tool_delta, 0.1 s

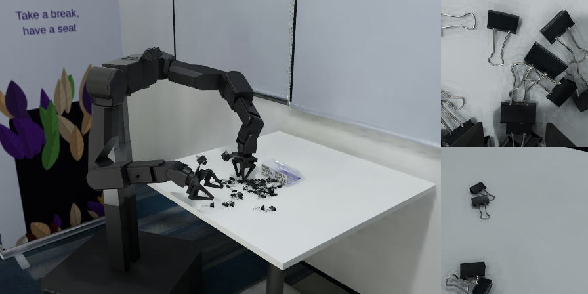R -17 733 1538, 88 34 -32, -34 0 -94, 99. L 87 770 1762, -13 99 -7, -50 0 86, 40. Camera 802, 0 34 94, 100 0 0

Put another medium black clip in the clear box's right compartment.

R503499501 L500500507500500500501
